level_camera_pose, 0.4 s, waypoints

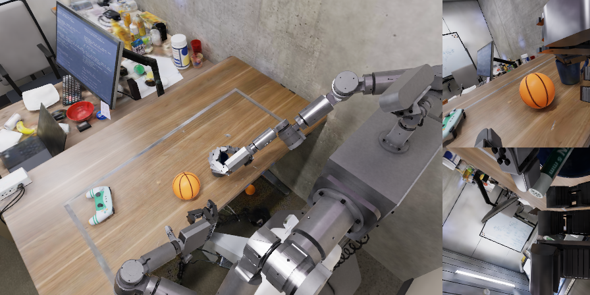R -21 945 705, -67 8 74, 75 7 66, 11, tips -59 -77 127, -62 -100 125, -32 -98 102, -5 -90 64. L -129 945 412, -64 36 68, 73 0 69, 127, tips -61 48 146, -94 191 126, -72 216 120, -11 105 32. Camera 1095, 0 79 61, 100 0 0
R495736426433508574575507566011t500500500i500500500m500500500r500500500 L468736353436536568573500569127t500500500i500500500m500500500r500500500

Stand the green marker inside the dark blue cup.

R495739423432505573574504568007t500501501i500499501m500501499r500500499
